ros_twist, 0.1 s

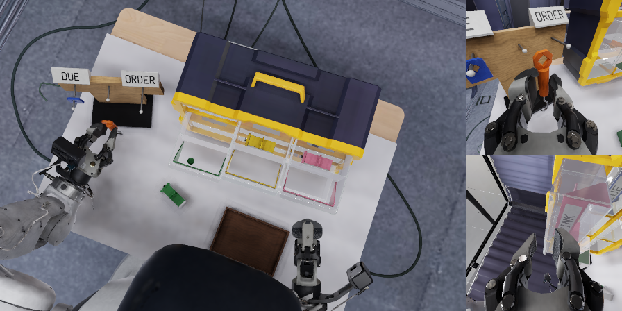R 286 -132 288, 92 33 23, 26 -5 -96, 25. L 340 345 140, 98 -20 1, -20 -98 0, 16. Camera 204 -8 1376, 14 5 -99, 36 -93 0

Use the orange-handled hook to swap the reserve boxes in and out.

right_twist: {linear: {x: -0.008, y: -0.032, z: 0.012}, angular: {x: -0.32, y: -0.21, z: 0.08}}
right_gripper: {position: 0.031}
left_twist: {linear: {x: -0.061, y: -0.111, z: 0.039}, angular: {x: -0.01, y: -0.09, z: -0.38}}
left_gripper: {position: 0.000}
